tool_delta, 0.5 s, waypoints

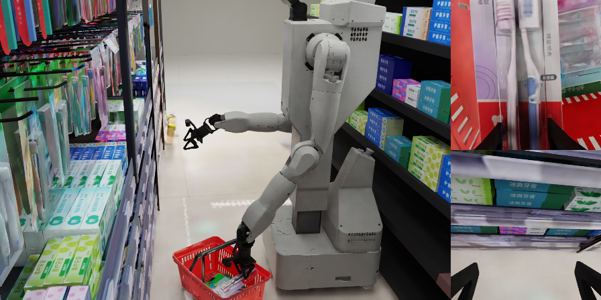R -213 795 2277, -80 60 4, -6 -15 99, 89. L 81 1239 1737, -3 100 -1, -49 -1 87, 40. Base. Head 0 43. Camera 1414, 0 34 94, 100 0 0

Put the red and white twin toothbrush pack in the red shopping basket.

R501499498 L516497518502496501495 B500500500 E500501
